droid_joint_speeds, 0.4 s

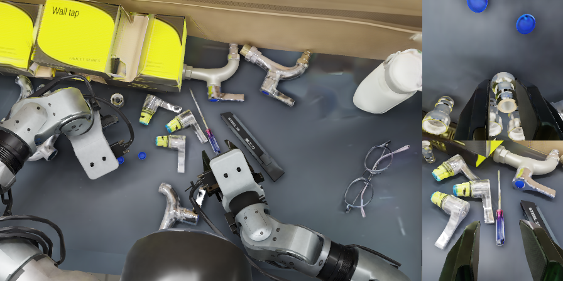R joints -31 -38 57 -32 51 26 -43, 243 -2 50, 74 44 -50, 51 -86 -1, 34. L joints -71 72 -76 10 18 -30 -63, 260 211 16, -1 0 -100, -53 85 0, 21. Camera 121 -4 943, 15 2 -99, 11 -99 0

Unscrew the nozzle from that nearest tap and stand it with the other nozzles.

[0.00, 0.00, -0.01, 0.00, 0.01, 0.00, 0.00, 0.76, 0.00, 0.00, 0.00, 0.00, 0.00, 0.00, 0.00, 0.56]
